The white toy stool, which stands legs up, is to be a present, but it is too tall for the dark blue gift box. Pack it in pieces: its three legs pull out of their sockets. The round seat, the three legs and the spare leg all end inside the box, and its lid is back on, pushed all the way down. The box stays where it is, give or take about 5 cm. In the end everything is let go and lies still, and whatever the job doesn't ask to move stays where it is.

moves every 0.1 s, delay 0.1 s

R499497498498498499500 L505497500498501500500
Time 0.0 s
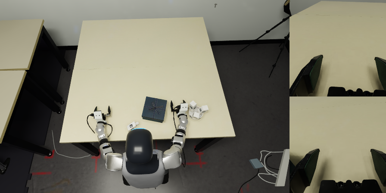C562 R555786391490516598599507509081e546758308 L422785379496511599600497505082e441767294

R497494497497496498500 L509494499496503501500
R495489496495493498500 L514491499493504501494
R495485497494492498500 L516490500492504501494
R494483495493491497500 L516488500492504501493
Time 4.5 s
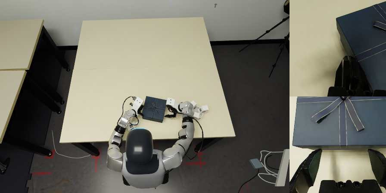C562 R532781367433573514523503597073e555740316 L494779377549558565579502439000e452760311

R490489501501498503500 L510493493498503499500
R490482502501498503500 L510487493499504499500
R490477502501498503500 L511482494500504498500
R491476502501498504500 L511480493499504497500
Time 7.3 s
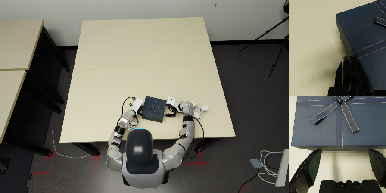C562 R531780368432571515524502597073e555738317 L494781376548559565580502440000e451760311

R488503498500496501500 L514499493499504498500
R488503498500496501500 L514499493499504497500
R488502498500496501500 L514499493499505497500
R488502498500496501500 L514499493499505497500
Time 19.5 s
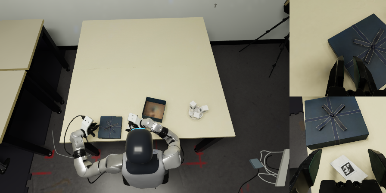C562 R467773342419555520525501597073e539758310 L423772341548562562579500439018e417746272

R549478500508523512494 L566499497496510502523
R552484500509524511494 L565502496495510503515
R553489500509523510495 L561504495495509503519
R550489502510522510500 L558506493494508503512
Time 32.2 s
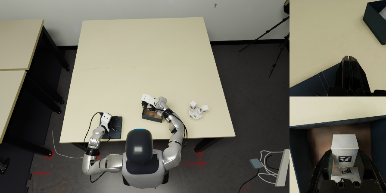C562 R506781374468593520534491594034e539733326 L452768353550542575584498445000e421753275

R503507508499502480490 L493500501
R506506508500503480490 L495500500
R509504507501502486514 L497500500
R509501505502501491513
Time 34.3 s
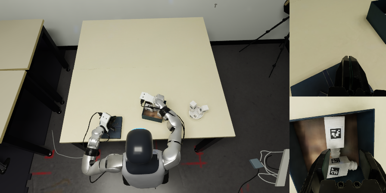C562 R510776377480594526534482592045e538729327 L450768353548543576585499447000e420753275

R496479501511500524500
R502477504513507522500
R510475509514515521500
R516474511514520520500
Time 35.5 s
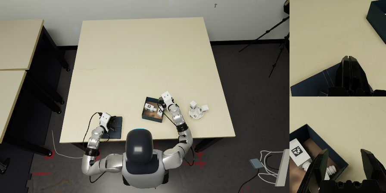C562 R528762385472550582588479543051e555750309 L450768353548543576585499447000e420753275

R537493497515529503500
R539493494515530500500
R540493491514530498500
R540494488514530498500
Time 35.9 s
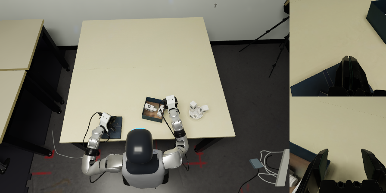C562 R540761385501536593597478508052e550759303 L450768353548543576585499447000e420753275

R539498485512530497505
R537501482511530497505
R537506478507531496500
R536511475504532496500
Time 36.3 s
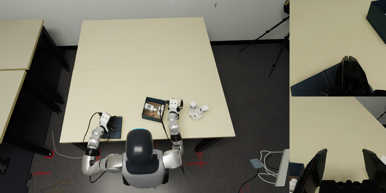C562 R553761381535523591592476470056e544764299 L450768353548543576585499447000e420753275

R536517473502532497500
R535519471501532497500
R532518473501529497500
R528516475501526497500
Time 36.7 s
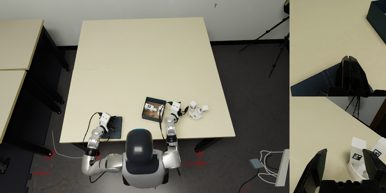C562 R565766373567519571574475437056e537767297 L450768353548543576585499447000e420753275

R517510485501515498500
R507504492501507499500
R501501497
R499500498
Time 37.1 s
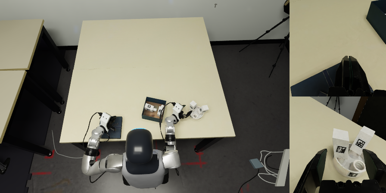C562 R571769368580517558561473425056e535767297 L450768353548543576585499447000e420753275

R499501498
R499500498
R499500499
hold
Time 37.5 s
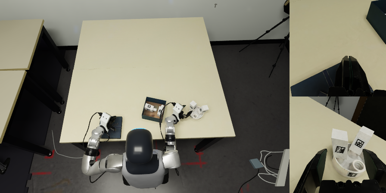C562 R571769368580517558560474425056e535767297 L450768353548543576585499447000e420753275

hold
hold
hold
hold
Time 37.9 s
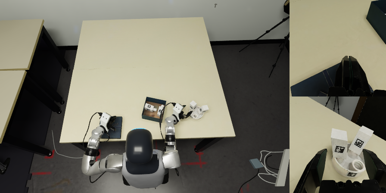C562 R571769368580517558560474424056e535767297 L450768353548543576585499447000e420753275

hold
R508508507500499500500
R516517515500498500500
R521519518
R522516517
R520510515
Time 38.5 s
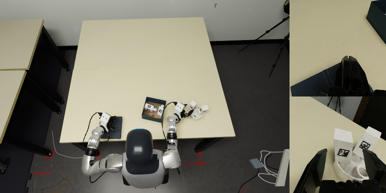C562 R575774372579515560561472426056e537766299 L450768353548543576585499447000e420753275

R520508514
R514505508500500501460
R508503503500500501460
R502501501500500502472
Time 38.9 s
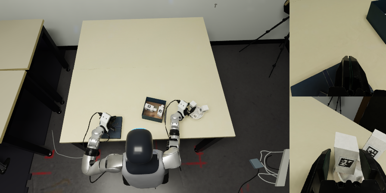C562 R580776377578515560562472427038e540763303 L450768353548543576585499447000e420753275

R502499501500501502484
R502499501500501501484
R502499500500501501484
R501489500
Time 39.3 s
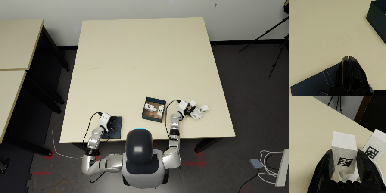C562 R581776377578516560562472427033e540763304 L450768353548543576585499447000e420753275

R501478500
R501469500
R501467500
R500478500
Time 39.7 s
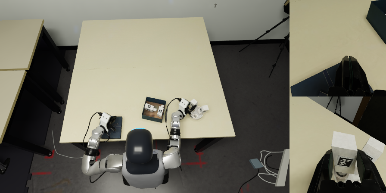C562 R581769377578517560562472426033e540763304 L450768353548543576585499447000e420753275

R500489500
R500497500
R500498500
R500498501
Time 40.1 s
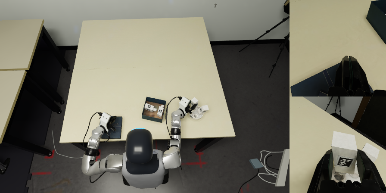C562 R581766377578517560562472427033e541762305 L450768353548543576585499447000e420753275

R500498501
hold
hold
hold
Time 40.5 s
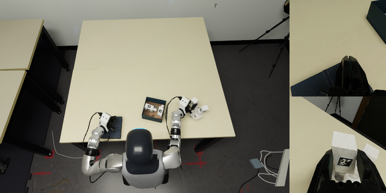C562 R581766377579517560562472426033e541762305 L450768353548543576585499447000e420753275

R490494505499493501490
R479487509498486502490
R465480514497477502490
R457479517495472503490
R453478518494469503490
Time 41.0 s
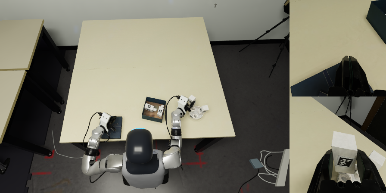C562 R574760380567519572574473438033e543761305 L450768353548543576585499447000e420753275

R452479517494469504490
R449481516494469504490
R448484514494469504490
R449490509491469503490
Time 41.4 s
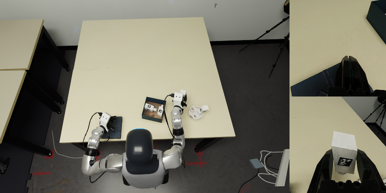C562 R558752386536526590592474470033e547757308 L450768353548543576585499447000e420753275

R450494505489470501490
R450500501488470500490
R449503499487471499490
R450506495487471499490
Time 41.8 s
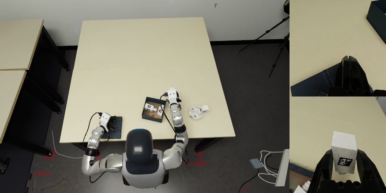C562 R540748388502536593596473508033e551751312 L450768353548543576585499447000e420753275

R452507492486472499490
R458508489484473497490
R461506487483473496490
R466508485483474495490
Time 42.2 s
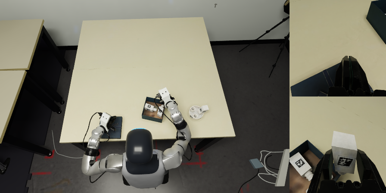C562 R524748385473549583586473544033e553743316 L450768353548543576585499447000e420753275

R468511483483475496490
R472512482483477496490
R475513482483478495490
R479516481483479494490
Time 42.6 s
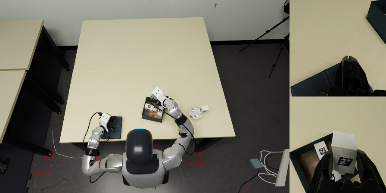C562 R513750378455566561566478572033e554733320 L450768353548543576585499447000e420753275

R482518481483479494490
R485520481483480493490
R488519483484480492490
R491524486487484493490
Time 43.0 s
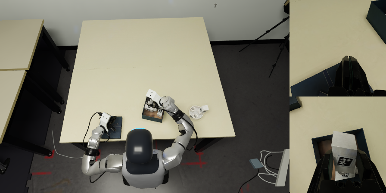C562 R506756371449580533542490590033e552727322 L450768353548543576585499447000e420753275

R492528489489487495490
R495533495494494497490
R498536500498498498490
R501538503
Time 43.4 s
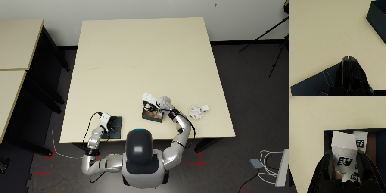C562 R503767366451586515527499596033e549727324 L450768353548543576585499447000e420753275

R501537505501501499490
R502527511501502496490
R504517516502503493490
R507510520502504491490
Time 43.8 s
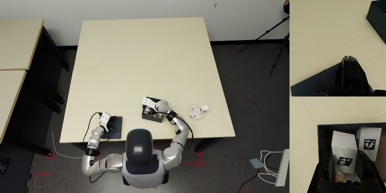C562 R503780366455588513526499596033e546733324 L450768353548543576585499447000e420753275

R508506520501504490490
R508504520501504489490
R510505520501504489490
R510505520501504489490
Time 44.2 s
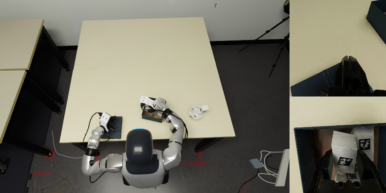C562 R504783372466593516528493596033e539732327 L450768353548543576585499447000e420753275

R511505519501504489490
R510503514501503492515
R509501508500503496515
R506499504500502499511
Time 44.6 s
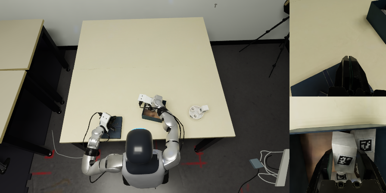C562 R505784377476596518529490595039e530731328 L450768353548543576585499447000e420753275

R502498502
R501498502
R501498502
R501498502
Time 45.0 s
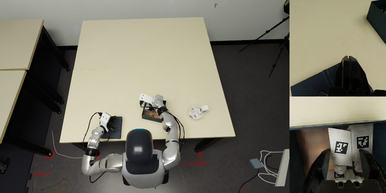C562 R507785377477596518530490595045e530731328 L450768353548543576585499447000e420753275

hold
hold
hold
hold
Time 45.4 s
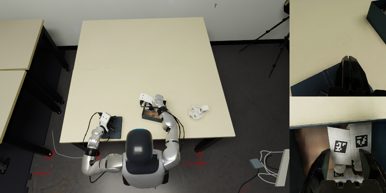C562 R507784378477596518530490595045e530730328 L450768353548543576585499447000e420753275

R500488499501500502500
R500477499502499505500
R499474498504498513500
R495478496505497519500
R496481496506497523500
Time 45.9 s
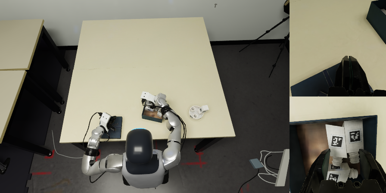C562 R509778378470593521531488594045e537729328 L450768353548543576585499447000e420753275

R494481496507496524500
R496481500509501521500
R497482504511506518500
R501484508511512515500
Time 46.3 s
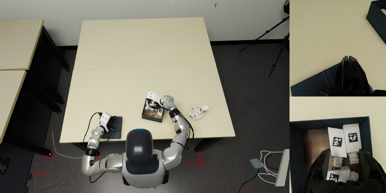C562 R509773378450582528533488594045e548732324 L450768353548543576585499447000e420753275

R504485510511517512500
R507486512511520511500
R509487512511521510500
R511488512512521510500
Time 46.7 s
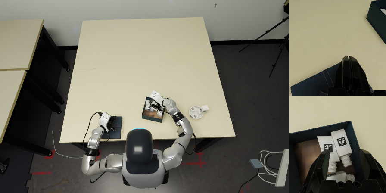C562 R511770381448570549552481583045e553736319 L450768353548543576585499447000e420753275

R513488512512521510500
R514488511512521510500
R516488511511522510500
R522490509510524510505
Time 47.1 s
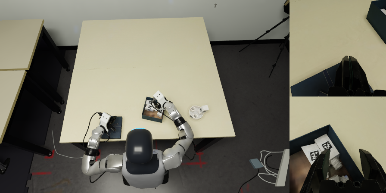C562 R516768386457557570573477564045e555742315 L450768353548543576585499447000e420753275

R526492508510525510505
R531494506510526509500
R533494505510527509500
R535493504511528509500
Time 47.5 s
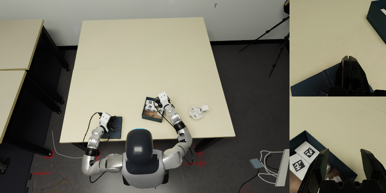C562 R524767389476546586591479536050e554750311 L450768353548543576585499447000e420753275

R535494502511528510500
R539495499510528508500
R542495497508529507500
R545495493507530505506
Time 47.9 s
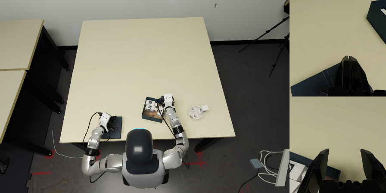C562 R536766390502535594599488502050e551756307 L450768353548543576585499447000e420753275

R546498490505530505506
R546499487505530505505
R545500486505530505500
R544503482504531504500
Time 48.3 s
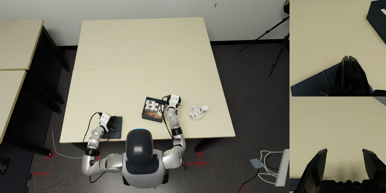C562 R550765389533530590594495467056e547759305 L450768353548543576585499447000e420753275

R543504480503531503500
R540504476501531502500
R539504475499530502500
R537505472498530502500
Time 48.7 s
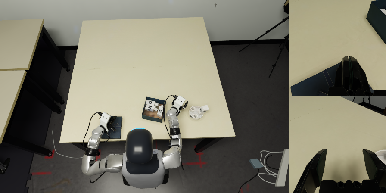C562 R565766383562530572576500435057e543761306 L450768353548543576585499447000e420753275

R536506470498530501500
R534507469498530501500
R533506469498530501500
R530506472498528501500
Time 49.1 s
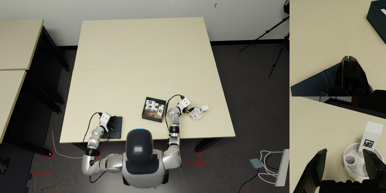C562 R577768374583534545548500412057e540760308 L450768353548543576585499447000e420753275

R527506474498525500500
R516504483499515499500
R508501491500507499500
R503497497
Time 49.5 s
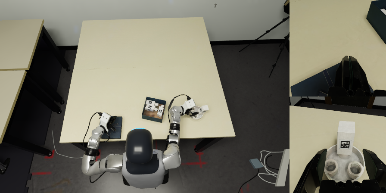C562 R585771367591536522524499403057e539758311 L450768353548543576585499447000e420753275

R501497499
R500496500
R500496500
R500497500
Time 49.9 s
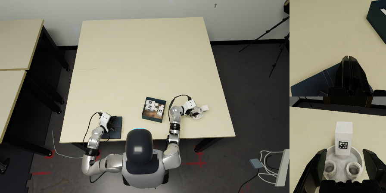C562 R586770366591536520522499402057e539758311 L450768353548543576585499447000e420753275

hold
hold
hold
hold
